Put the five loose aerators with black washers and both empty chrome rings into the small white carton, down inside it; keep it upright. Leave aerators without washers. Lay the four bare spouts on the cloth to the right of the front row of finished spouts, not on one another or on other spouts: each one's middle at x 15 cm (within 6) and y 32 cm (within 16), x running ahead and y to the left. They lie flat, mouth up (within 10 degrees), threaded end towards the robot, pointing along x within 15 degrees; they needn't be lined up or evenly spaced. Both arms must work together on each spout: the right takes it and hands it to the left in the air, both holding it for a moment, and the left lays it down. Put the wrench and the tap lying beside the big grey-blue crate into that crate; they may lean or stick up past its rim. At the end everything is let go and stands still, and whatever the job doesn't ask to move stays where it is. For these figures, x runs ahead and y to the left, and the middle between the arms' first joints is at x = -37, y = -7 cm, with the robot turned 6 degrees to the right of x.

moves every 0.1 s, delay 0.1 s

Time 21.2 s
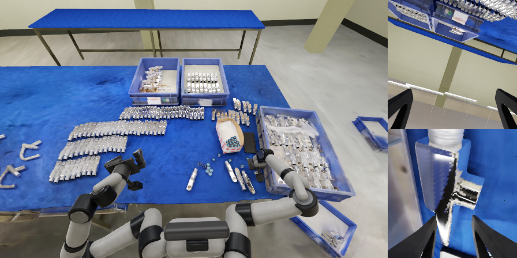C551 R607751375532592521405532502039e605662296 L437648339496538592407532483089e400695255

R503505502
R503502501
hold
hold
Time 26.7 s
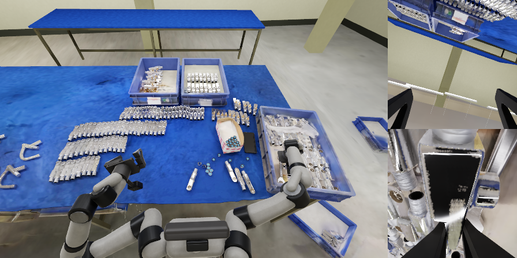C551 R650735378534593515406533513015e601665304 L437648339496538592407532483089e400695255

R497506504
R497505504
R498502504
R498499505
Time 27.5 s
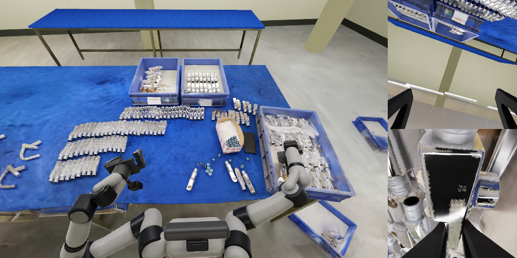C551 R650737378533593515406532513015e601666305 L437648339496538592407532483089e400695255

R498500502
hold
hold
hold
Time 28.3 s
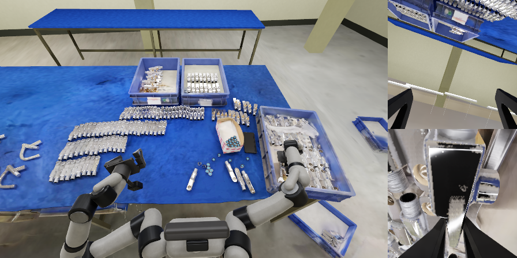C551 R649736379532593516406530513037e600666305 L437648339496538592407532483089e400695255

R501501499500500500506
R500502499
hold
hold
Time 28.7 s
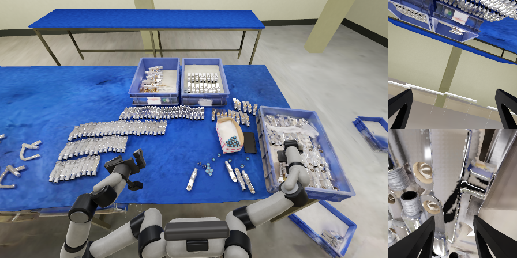C551 R650736379532593517406530513042e601665304 L437648339496538592407532483089e400695255

R500486499
R500470499501500499500
R501451500505501493500
R501443500508502489500
R487458499509504493500
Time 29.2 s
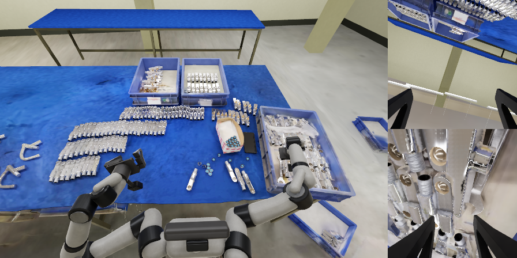C551 R649722379540589521408537515042e603662299 L437648339496538592407532483089e400695255

R472472502508505497500
R466486501506504500500
R467494499504504501500
R464496500504504503500
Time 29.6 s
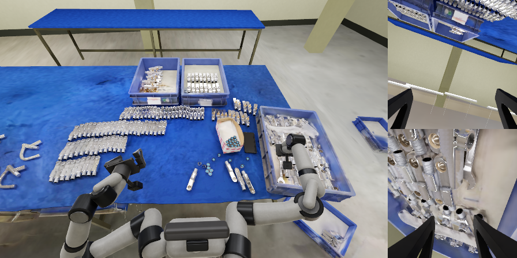C551 R638714380545586526411539525042e607662290 L437648339496538592407532483089e400695255

R462498500503504503500
R478500500502503502500
R477500500502503502500
R471499501503505502500
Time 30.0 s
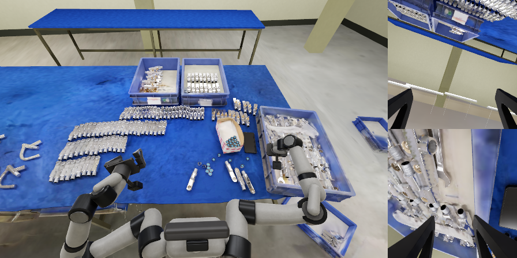C551 R627713379544585527412536531042e609666287 L437648339496538592407532483089e400695255

R459501501503504504500
R477500500502503502500
R477502500
R471503499499502501500
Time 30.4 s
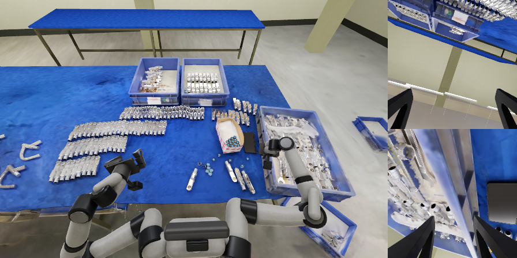C551 R615713379543586528413532536042e610669286 L437648339496538592407532483089e400695255

R460503499499501502500
R478501499
R478501498497501499500
R472504497496501499500
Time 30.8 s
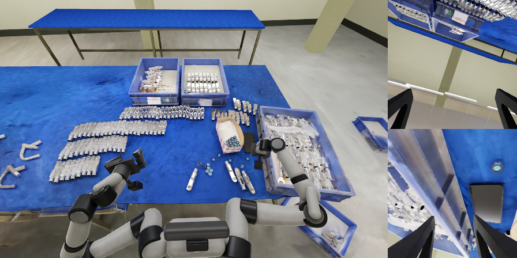C551 R604714379542587527412531537042e609666287 L437648339496538592407532483089e400695255

R462504497495499499500
R477505497496499499500e488471508
R477504497495498498500
R470505497494499498500
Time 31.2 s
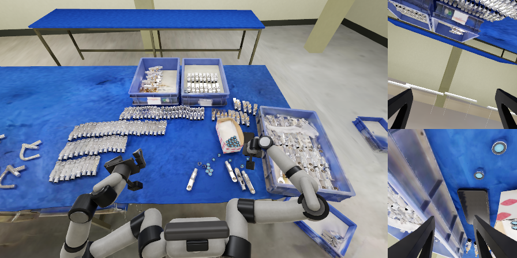C551 R593715378543587522413534536042e605653290 L437648339496538592407532483089e400695255

R462507497493498498500
R478507497495499498500
R478508496495499499500
R470507496495499500500
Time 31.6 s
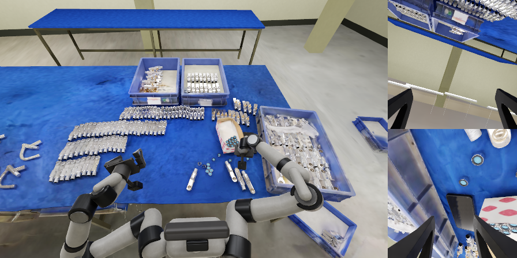C551 R581717376545588517413538532042e597644296 L437648339496538592407532483089e400695255

R462506496494498499500
R477506497495498499500
R478507496496499499500
R470508494496500501500
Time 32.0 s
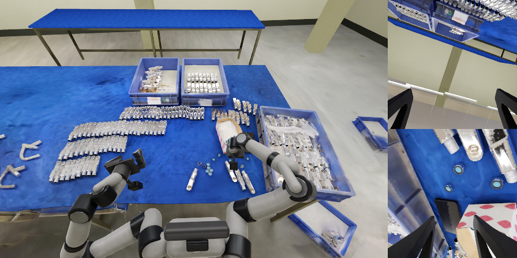C551 R570718375546588512413541528042e590639301 L437648339496538592407532483089e400695255

R463507494496499501500
R478506495497499500500
R479508493497499501500
R470509492498500503500
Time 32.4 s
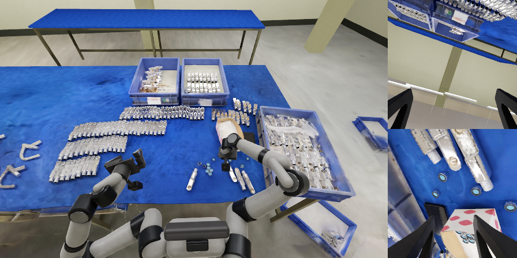C551 R559720373545589510413541527042e584637305 L437648339496538592407532483089e400695255

R462510490497499503500
R477507493
R478508492499499503500
R471509490500500505500e500508505
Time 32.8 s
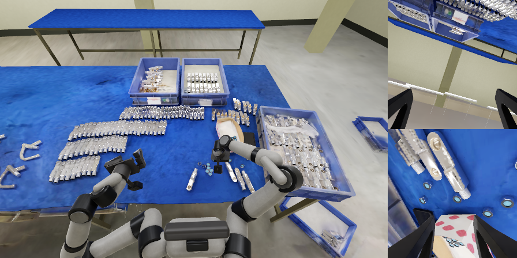C551 R548722370542590509411539525042e581636308 L437648339496538592407532483089e400695255

R463510487499500505500e500510508
R480509491498500503500
R481510489499500503500
R473510487500501505500
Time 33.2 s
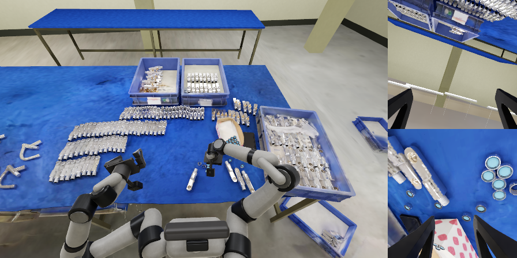C551 R538725366537593509409533526042e580639310 L437648339496538592407532483089e400695255

R464512484501500507500
R479509490500500505500e505513504
R480509488500500505500e508517504
R475511487501502507500
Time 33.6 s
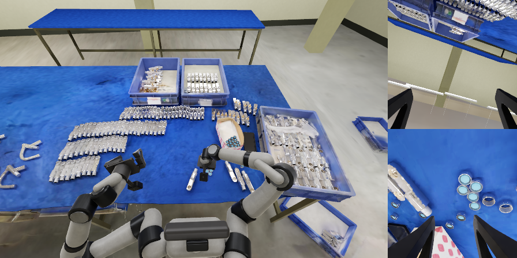C551 R526728362529595510407526526042e579640311 L437648339496538592407532483089e400695255

R468512484502501508500
R479509488500501505500
R479509487500500505500e503515506
R472510487502501507500e504520507
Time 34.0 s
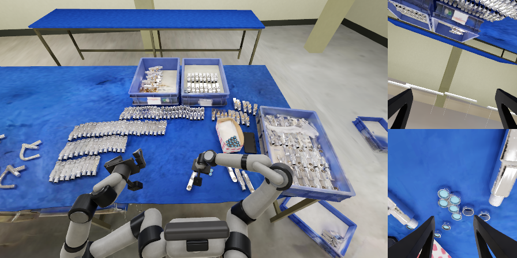C551 R517731357522597513406518528042e580644313 L437648339496538592407532483089e400695255

R471513483501501508500
R482510488500501505500
R482507490500500504500
R482507491501500504500e499513507
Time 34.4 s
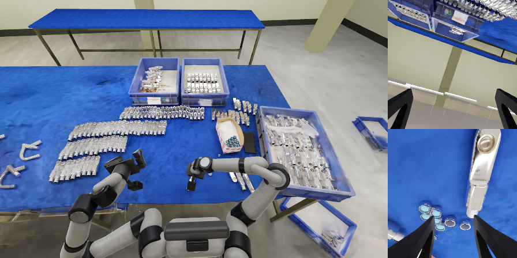C551 R507734352513598515405508530042e580649315 L437648339496538592407532483089e400695255

R484508490500500504500e500515506
R489508491499500503500
R491505495500500502500
R490503495
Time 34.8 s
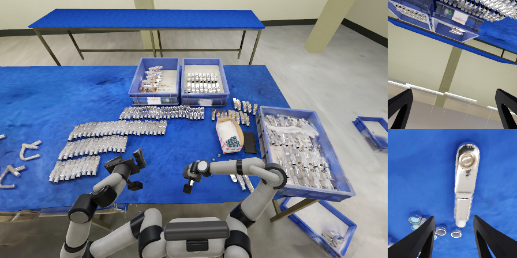C551 R502735350508598516405503530042e579652317 L437648339496538592407532483089e400695255

R492504495500500502500
R492504495
R493504495500500502500
R493503495
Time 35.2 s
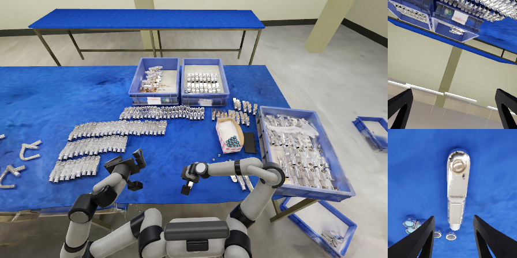C551 R500736348507598517405501530042e578653318 L437648339496538592407532483089e400695255

R495502496
R497502497
R498501498
R498501498
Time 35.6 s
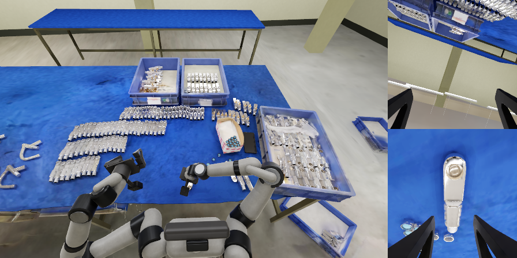C551 R499737348506598517405501530042e577653319 L437648339496538592407532483089e400695255

R498501498
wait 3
R500512501500502501500
R500522501
R502525500500502499500
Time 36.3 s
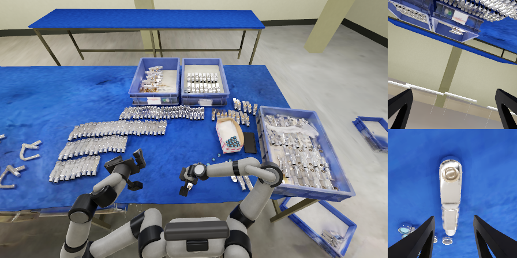C551 R498740347504599516405499532042e576654320 L437648339496538592407532483089e400695255

R503521500
R502516502500501499500
R503515502
R503513503500501500500
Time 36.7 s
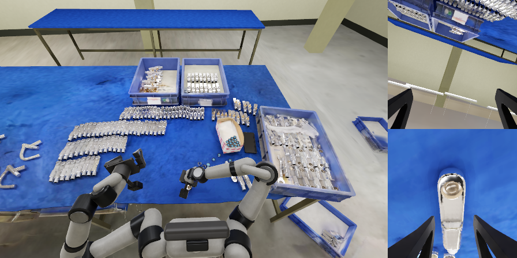C551 R498747347506599516406500533042e574657322 L437648339496538592407532483089e400695255

R502510504
R502508503501502500500
R502508502
R503508503
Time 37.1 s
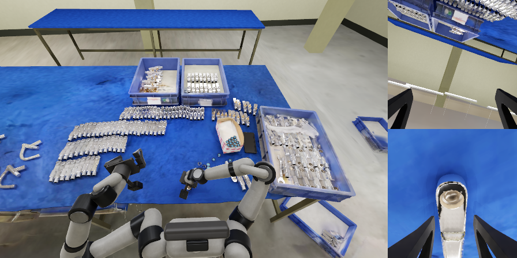C551 R498750347505599516406499535042e574659323 L437648339496538592407532483089e400695255

R503509502
R502506502
R502503502
R502502503
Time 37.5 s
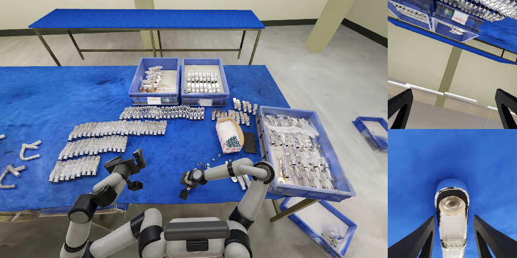C551 R498752347505599516406499535042e573660324 L437648339496538592407532483089e400695255

R502501503e497497501
R502501503
R503501503
R502500502
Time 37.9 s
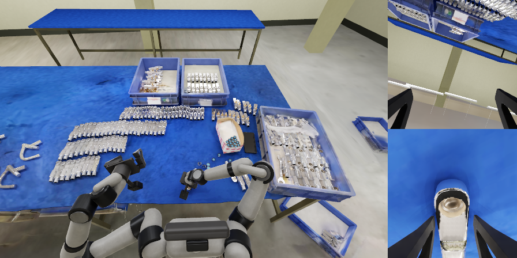C551 R498753347505599516406499535042e573659324 L437648339496538592407532483089e400695255

hold
hold
hold
hold
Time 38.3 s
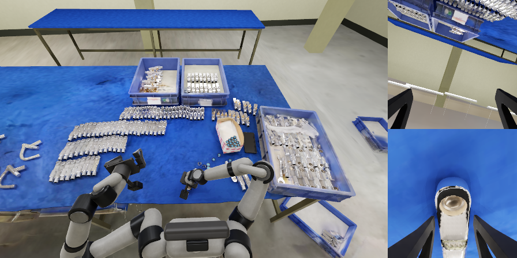C551 R499753348505599516406499535042e573659324 L437648339496538592407532483089e400695255

hold
R500500500500500500460
R500500500500500500460
R500499500500500500471
R500500500500500499472
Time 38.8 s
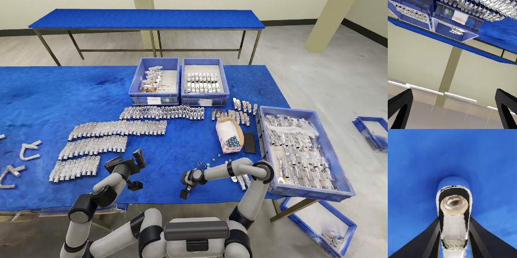C551 R499753348505599516406499535028e573659324 L437648339496538592407532483089e400695255

R500500500500500499472
R500500500500500500472
hold
hold
R500485500 L503505505498503503465
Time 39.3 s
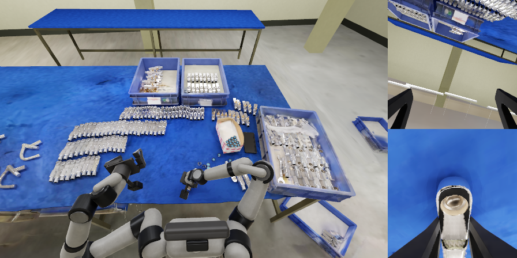C551 R499753348506598516406500535028e573658324 L437648339496538592407532483089e399695256

R500470500 L506510510496506506465
R498473501 L505508509497505505479
R499473505502496500490 L506509510496505506500
R501469505502493498490 L508513513495507508500
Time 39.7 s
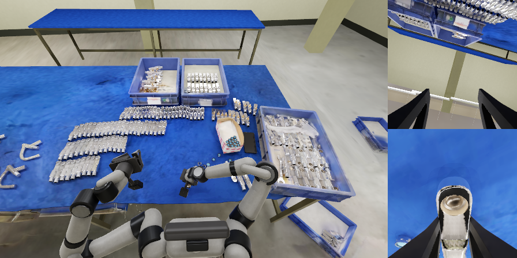C551 R499745348506599516406501534028e575654321 L439651342499542591404524487054e399692258

R499467507504493499490 L508513514494507508500
R498475513506489499490 L509513515494509508500
R500486515506484497490 L511516518493510510500
R502488520508483496490e506501497 L513520520492511512500
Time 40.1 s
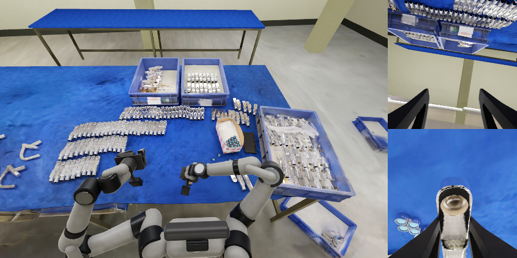C551 R499736351506597522402502518028e577651318 L442657349504551586401512497054e397687262

R501487521508483497490e507504497 L514519519492512513500
R501487519507483498490 L513519520492512512500
R501489517507482497490 L513518520492511512500
R501488519508482497490 L513518519492511512500
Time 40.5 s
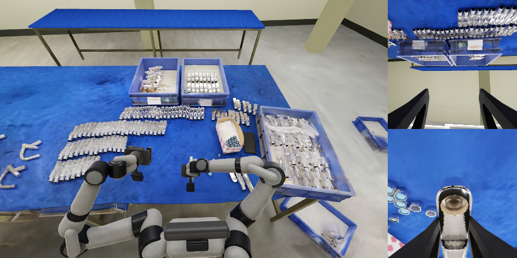C551 R499733358504594533400506494028e578651318 L446666357508562578401497512054e397678269

R500486520508482497490e504502498 L513519519493512513500
R501487520508482497490e505504498 L514519519493512513500
R501489518508483497490 L514520519493512512500
R500491515507483496490 L515521518494512512500
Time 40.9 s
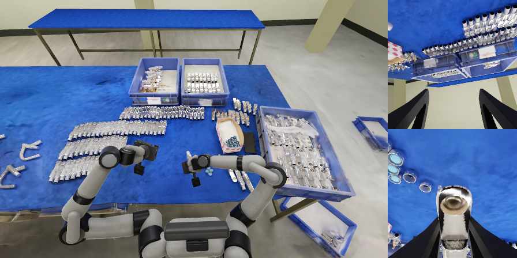C551 R499729365498590544406513469028e579650317 L451672365509570571406482529054e398668277

R501491517507483496490 L515523517494513513500
R501489519508483495490 L516523515495513513500e511479520
R502490517508483495490 L517522515496514512500e512481519
R501491517508483494490e501503500 L517520514498514512500
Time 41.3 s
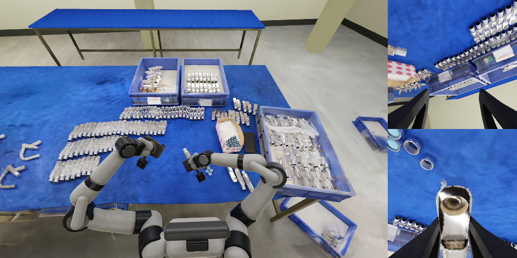C551 R499726372492585552416522450028e579650317 L456681372509577564417471547054e402662285

R501492516508483494490 L519519513499514512500
R500493515508483494490 L520522511500514511500
R499494513508483494490 L521522510501515510500
R500493514509484493490 L521521508502516510500
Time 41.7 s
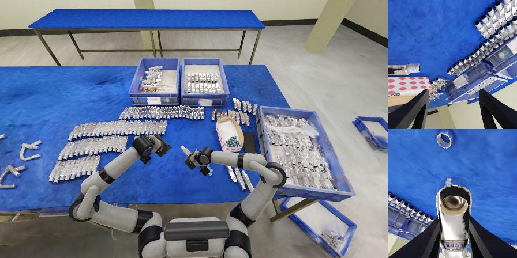C551 R500723378486580559433536435028e579651317 L462688377508577563433458561054e406658292

R500494514508484493490 L521520508503515510500
R501495513508484492490 L521520506504515509500
R502497513508484492490 L520521505504515508500
R503498513508484492490 L519520503505515507500e503494504
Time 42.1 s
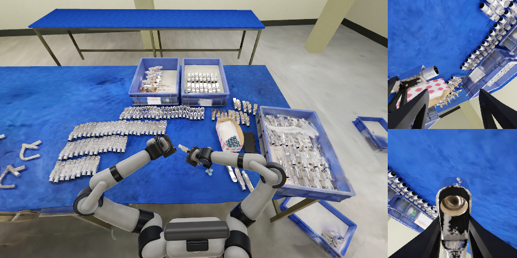C551 R499721384478573565453550427028e579651317 L470694381512575566453446570054e408657295

R502498512508484492490 L519519503506515507500e503494503
R501497512508484493490 L519516502507516507500
R500494513508484493490 L521511502508516506500
R501494508505491496490 L512511500503509504500
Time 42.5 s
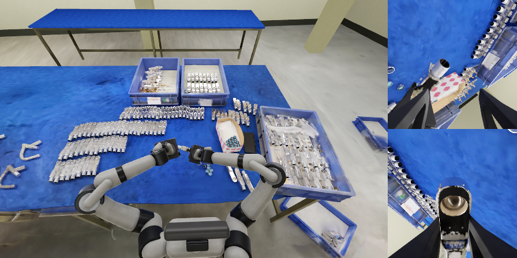C551 R500721389471569566476561425028e579651317 L478701382519569570474435572054e408657296

R500494507506492496490 L511511499503508503500
R500495508506490496490 L512510500504509503500
R501495509506491496490 L512513499503510504500
R501495505503495498490 L507509499502506502500
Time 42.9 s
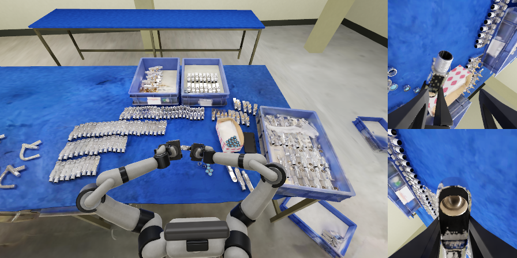C551 R500720392467566567488568427028e579650317 L482704383524567571485430570054e409657297

R500494504503495498490e504505499 L506507499502505502500
R500495505504494497490e504506500 L507507499502505502500e502494501
R501497506503495498490 L507507500502505502500e503494502
R500496506503496498490 L507505500502505502500
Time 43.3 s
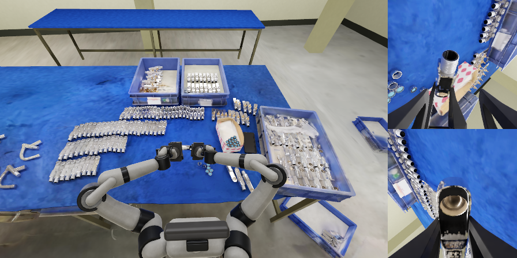C551 R500720392464565567495570429028e580651317 L483707383526566570490429570054e409656298

R501495507504496498490 L507502501503506502500
R501495506504495498490 L507505500503505502500
R501495505503496499490 L505506499501504502500
R501496503 L504503499
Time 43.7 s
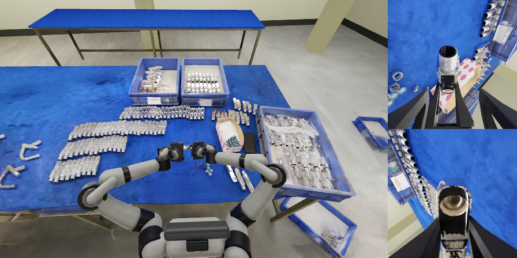C551 R500720394461564567501573431028e580651317 L486708383529564571497426567054e410656299

R500495503 L501502500
R500495502
R500495502 L501502499
R501496502 L501502499
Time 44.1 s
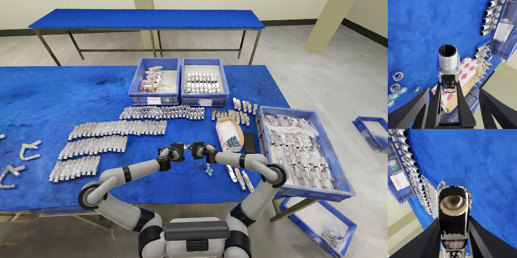C551 R500719394461563567501573432028e580651317 L486708383529564571498426568054e410656299

R501497502
R500498501
hold
hold
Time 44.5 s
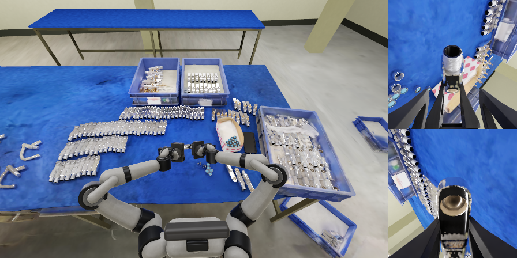C551 R500719394461563567501573432028e580651317 L486708383529564571498426568054e411655300

hold
L503507506
L506512512
L507512514
L504507509
L504505507
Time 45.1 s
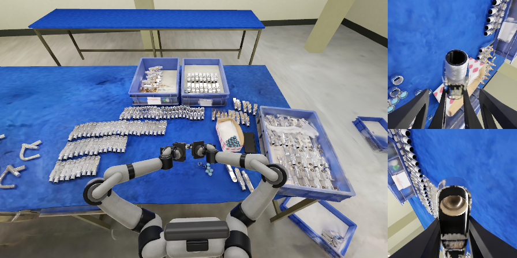C551 R500719394461563567501573432028e580651317 L489713386529565570499427568054e413655303

L503505509e507494505
L503506509e508493506
L502505507
L503499508
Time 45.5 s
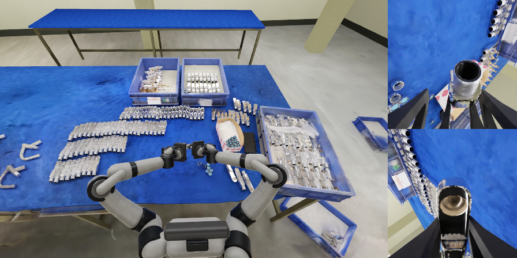C551 R500719394461563567501573432028e580651317 L489716389529566569499427569054e415654306

L503500507
L503503507
L502503505
L500502503
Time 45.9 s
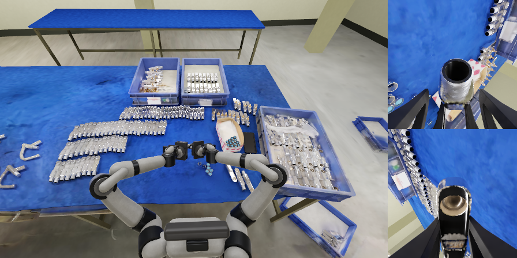C551 R500719394461563567501573432028e580651317 L491717391529565570500427568054e417654307

L499499502e502496500
L499498503e502495500
L500498502
L502497501
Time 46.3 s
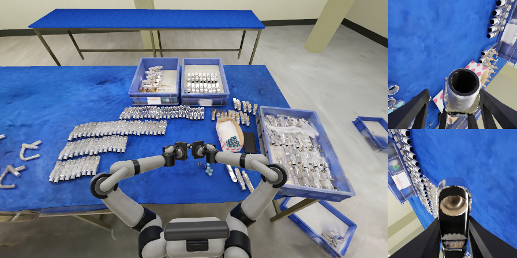C551 R500719394461563567501573432028e580651317 L490718391529565570499427568054e417653307

hold
hold
hold
L500499501501500500460
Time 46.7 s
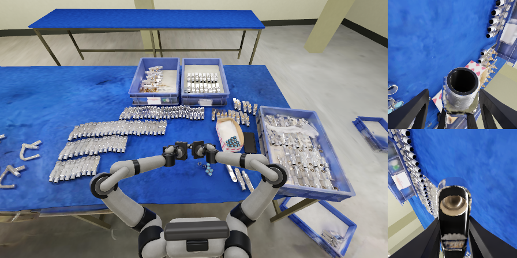C551 R500719394461563567501573432028e580651317 L490718391529565570498427568054e417653307

L500499501501500500460
L500499500501500500460
L500500499500500500472
L500500499500500500472
